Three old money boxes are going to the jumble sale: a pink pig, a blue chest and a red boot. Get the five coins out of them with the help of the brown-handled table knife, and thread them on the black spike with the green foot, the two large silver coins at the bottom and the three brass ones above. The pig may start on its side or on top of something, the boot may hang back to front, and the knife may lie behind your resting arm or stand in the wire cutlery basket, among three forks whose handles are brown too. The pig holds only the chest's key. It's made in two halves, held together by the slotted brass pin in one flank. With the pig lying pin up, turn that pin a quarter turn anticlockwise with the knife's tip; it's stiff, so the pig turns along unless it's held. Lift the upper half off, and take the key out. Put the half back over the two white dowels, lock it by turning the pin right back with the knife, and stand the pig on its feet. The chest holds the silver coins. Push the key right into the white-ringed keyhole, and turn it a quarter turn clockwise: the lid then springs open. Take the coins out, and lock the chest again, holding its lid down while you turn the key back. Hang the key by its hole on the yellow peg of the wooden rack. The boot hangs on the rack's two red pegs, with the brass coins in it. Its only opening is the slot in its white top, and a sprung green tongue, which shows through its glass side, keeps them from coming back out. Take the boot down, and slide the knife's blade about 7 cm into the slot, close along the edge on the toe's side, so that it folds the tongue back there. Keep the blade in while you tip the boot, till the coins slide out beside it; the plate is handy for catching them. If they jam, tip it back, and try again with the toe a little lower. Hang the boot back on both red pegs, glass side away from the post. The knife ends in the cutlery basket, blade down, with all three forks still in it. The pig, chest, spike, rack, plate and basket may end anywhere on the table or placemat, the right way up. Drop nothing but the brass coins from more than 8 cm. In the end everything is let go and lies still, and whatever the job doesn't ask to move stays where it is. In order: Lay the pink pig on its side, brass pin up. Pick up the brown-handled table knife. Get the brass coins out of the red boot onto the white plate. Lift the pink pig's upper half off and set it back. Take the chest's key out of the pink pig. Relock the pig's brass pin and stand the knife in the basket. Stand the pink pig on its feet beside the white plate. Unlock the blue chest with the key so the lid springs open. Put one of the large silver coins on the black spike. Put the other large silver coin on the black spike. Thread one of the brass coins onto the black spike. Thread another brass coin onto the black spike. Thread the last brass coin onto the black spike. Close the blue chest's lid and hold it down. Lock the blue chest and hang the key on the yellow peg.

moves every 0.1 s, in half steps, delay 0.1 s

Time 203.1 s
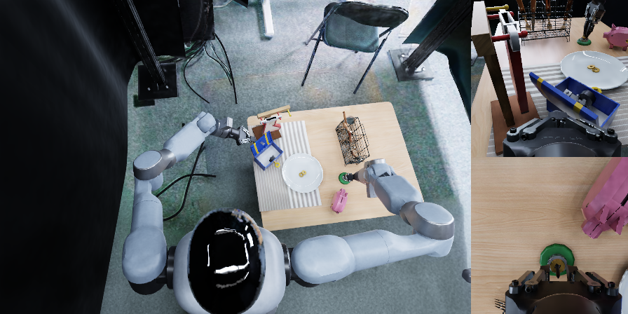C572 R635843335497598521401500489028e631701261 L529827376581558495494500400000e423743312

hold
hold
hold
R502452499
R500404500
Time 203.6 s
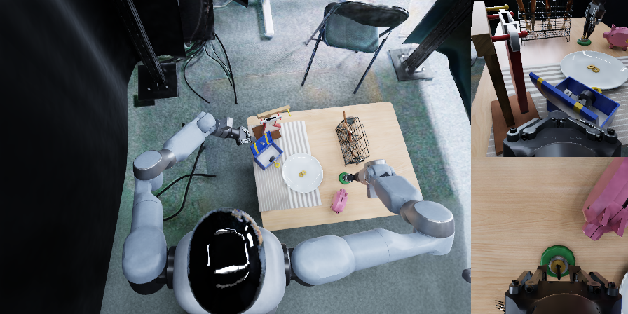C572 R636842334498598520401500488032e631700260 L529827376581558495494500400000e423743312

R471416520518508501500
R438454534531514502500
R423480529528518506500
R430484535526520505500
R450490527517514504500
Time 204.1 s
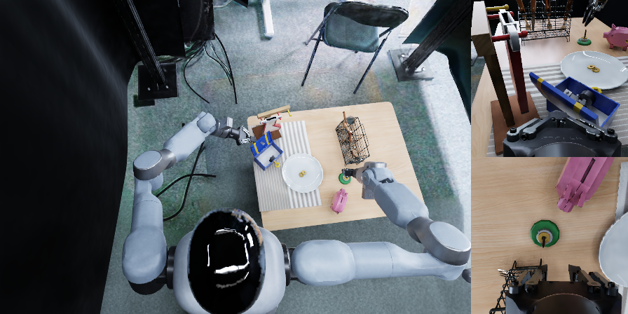C572 R627827342501592538400500501032e633696247 L529827376581558495494500400000e423743312

R450496525512518504500
R450496535515526505500
R448498525509516505500
R456504514504520505500
R453506517507532506500
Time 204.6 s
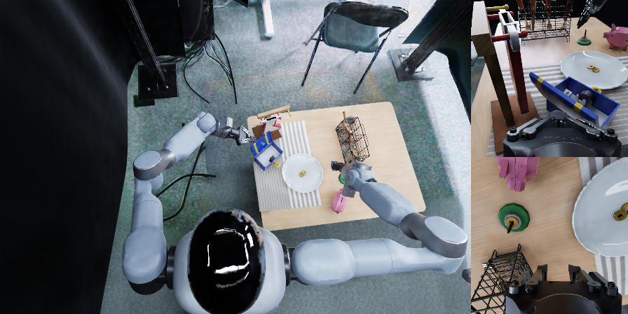C572 R617826350506587548402496520032e633697252 L529827376581558495494500400000e423743312

R435512505502534510500
R440516490497534510500
R445520481492534507500
R440522475489532509500
R439522473487532510500
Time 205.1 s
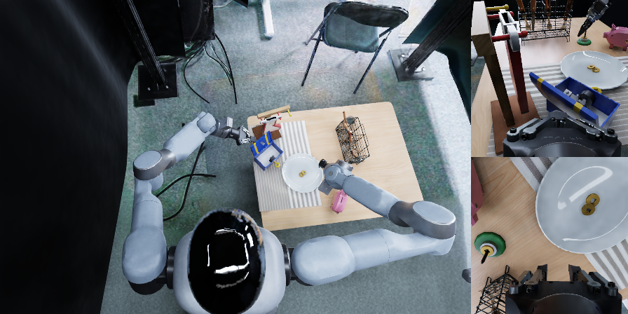C572 R604829349516589543414490551032e631700263 L529827376581558495494500400000e423743312

R442526468482532509500
R442522474482526509500
R450516483483520507500
R465514488487518505500e481504544
R481508497494510502500
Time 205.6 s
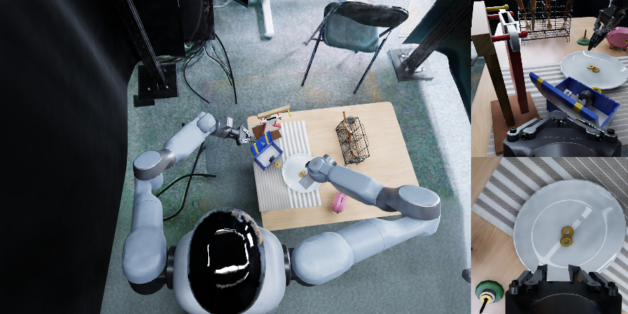C572 R591835342517595525430493571032e627703275 L529827376581558495494500400000e423743312

R488506498494508500500
R483506496492508501500
R478504500493508503500
R485506495494508502500
R488506498496506502500
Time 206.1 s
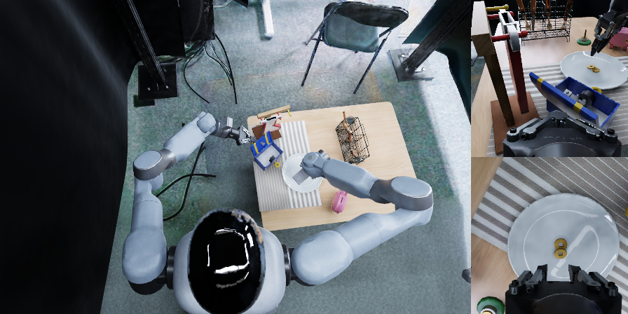C572 R586836341517597518436497577032e624704281 L529827376581558495494500400000e423743312

R488506496494506502500
R488504496494506502500
R488504498494504502500
R493502499
hold
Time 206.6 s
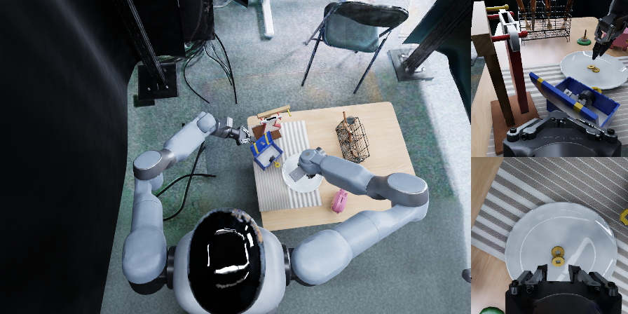C572 R582837340516598513440499580032e622705284 L529827376581558495494500400000e423743312

hold
hold
R506516504491500510500
R509530507484500519500
R519524514490504513500
R515520509494502507500
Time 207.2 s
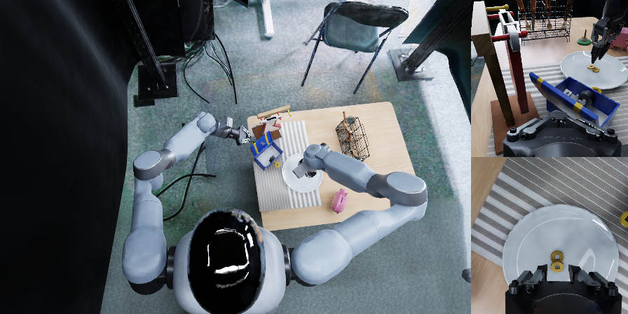C572 R583840341507600506440500580032e622706285 L529827376581558495494500400000e423743312

R503520503496500506500
R506520504
R503518503499500503500
R501516502497500503500
R504514500
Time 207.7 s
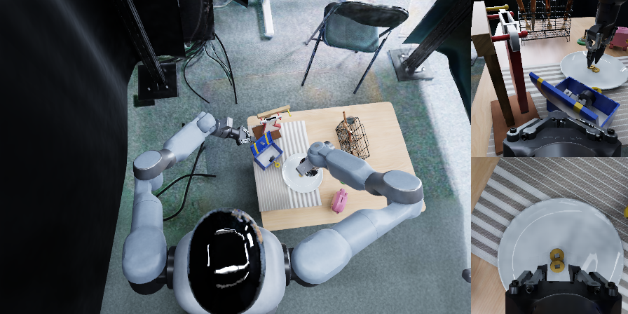C572 R584845342503600503440500580032e620708286 L529827376581558495494500400000e423743312

R503512501
R500514500
R500510500501500502477
R499504498500500500477
R500502496498500501483
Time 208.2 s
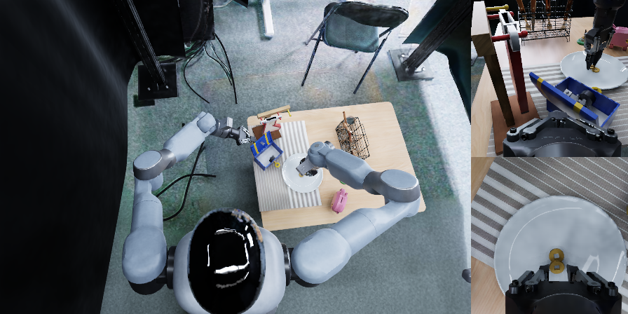C572 R584847343502600503441499580025e620709287 L529827376581558495494500400000e423743312

R500502496498500501487
R501502497500500500487
R501502497500500500487
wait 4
R514474497501500497490
R528444495
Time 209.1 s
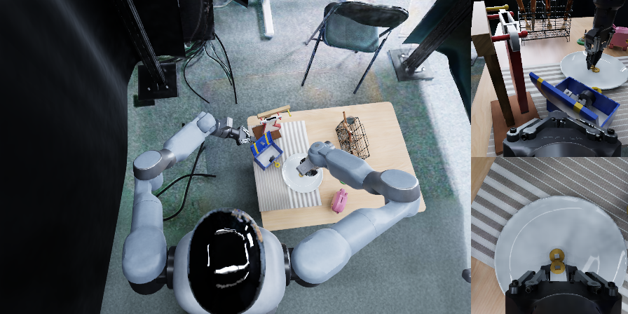C572 R585847342503600502441500580023e620708286 L529827376581558495494500400000e423743312

R549446498505500496490
R561468497507498495490
R568480487506498493490
R545486493
R541486494503500497490
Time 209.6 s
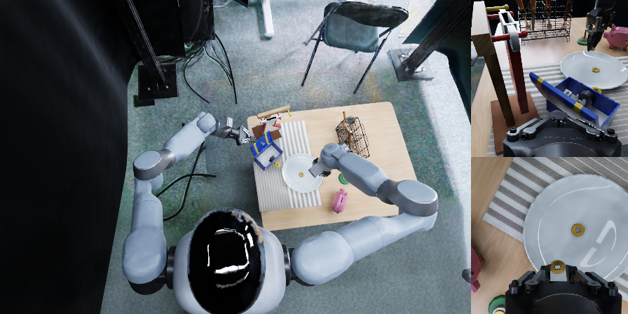C572 R599838340508600506440500580023e626703276 L529827376581558495494500400000e423743312

R554482495505500496490
R574478492506500493490
R547486494505500496490
R543486495505500496490
R556482495504498494490
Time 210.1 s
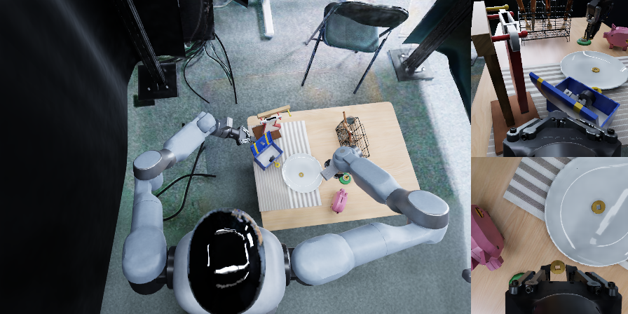C572 R611834339511599510440499580023e629700268 L529827376581558495494500400000e423743312

R574478492506500493490
R548486496505502496490
R545488495505502496490
R544486497504500494490
R549486493502500495490
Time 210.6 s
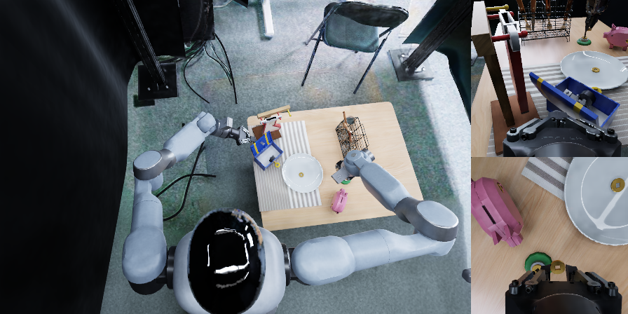C572 R626830337516598514440498580023e631698260 L529827376581558495494500400000e423743312

R538488498503500497490
R536490498
R527492498503500497490
R519500499
R511508500
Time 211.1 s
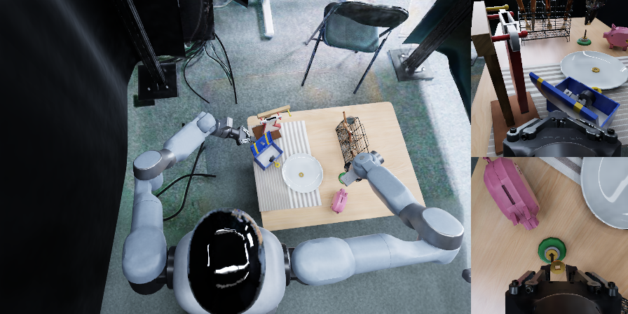C572 R633829336518597516439498579023e632698256 L529827376581558495494500400000e423743312

R511512500
R511512500
R511512500
R508510499
R504506500
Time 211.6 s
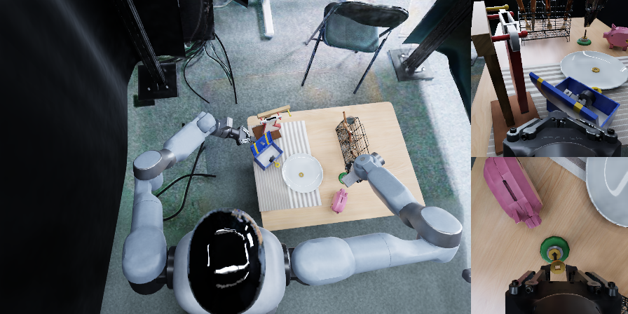C572 R634832336518597516439498579023e632698257 L529827376581558495494500400000e423743312

hold
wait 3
R503502501
R504504500
R504506498
R502508499
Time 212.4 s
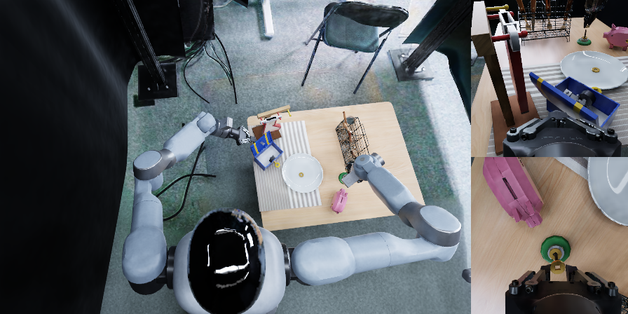C572 R635833336518597516439498579023e632698258 L529827376581558495494500400000e423743312

R500508500
R500508500
R502508499
R500508500
R500508500
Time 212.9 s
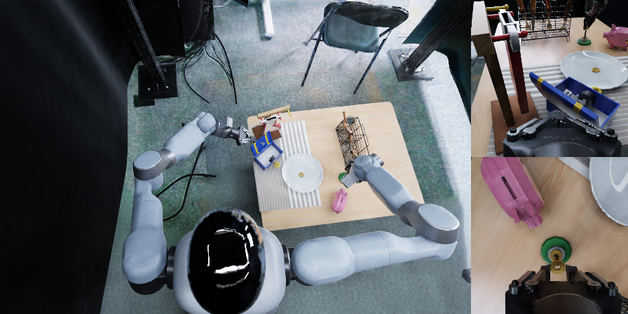C572 R635835336519597516439498579023e631699259 L529827376581558495494500400000e423743312

R500510500
R502510499
R499512498
R499514498
R499516498
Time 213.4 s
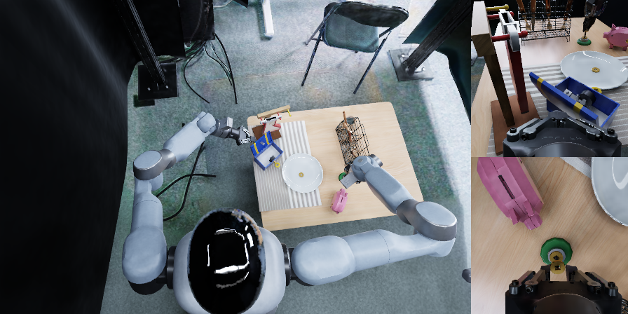C572 R635837336519597516439498579023e631700261 L529827376581558495494500400000e423743312

R502526499
R500536500
R501524497500500500514
R501508497500500500510
R502500499500500500508
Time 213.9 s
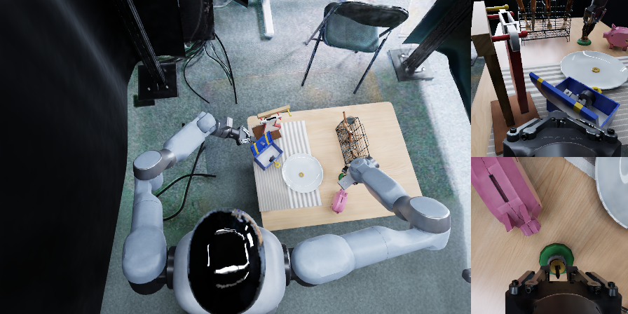C572 R635843336518597517439498579028e630701265 L529827376581558495494500400000e423743312

R503500497
hold
hold
R502456499
R501412497
R465404510498492505500
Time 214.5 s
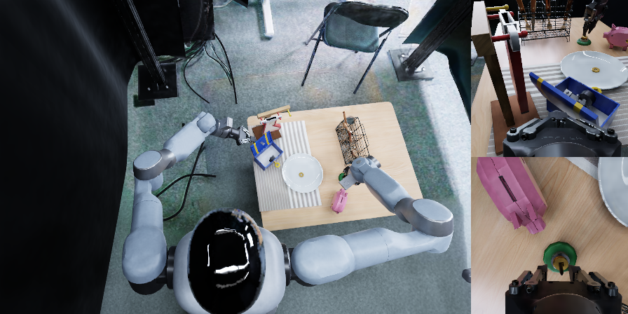C572 R636838335519597515439500579032e631700262 L529827376581558495494500400000e423743312

R428422514491484510500
R415452515493484509500
R421474513496488506500
R424490503493490505500
R419492509496488506500
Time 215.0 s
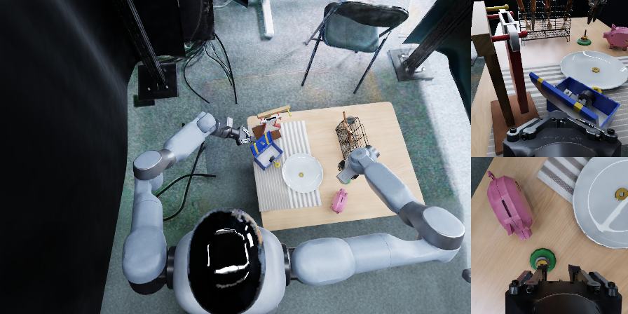C572 R620824336512599510431501572032e632697258 L529827376581558495494500400000e423743312

R420494511496488506500
R421498506494490507500
R422498510496490506500
R423500507495490504500
R422502506495490504500
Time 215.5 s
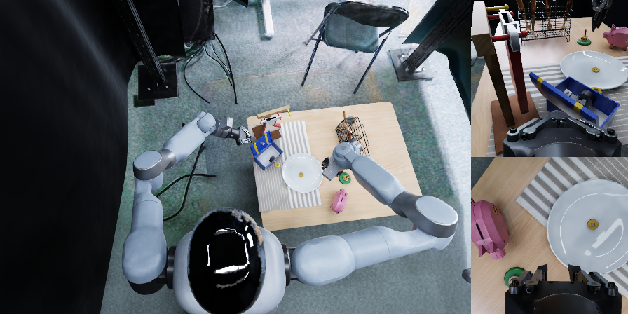C572 R603824338508599507425501567032e630698266 L529827376581558495494500400000e423743312

R424510505494490507500
R430518503494490507500
R437520504495490504500
R460512503497494503500e486496536
R477520503497496503500e488498529
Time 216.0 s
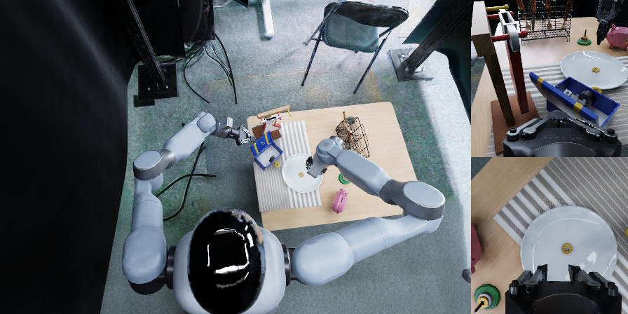C572 R586827338503600503420501560032e626699276 L529827376581558495494500400000e423743312

R489528505499496503500
R487530501499494503500
R490524497
R491518499496498502500
R492516501
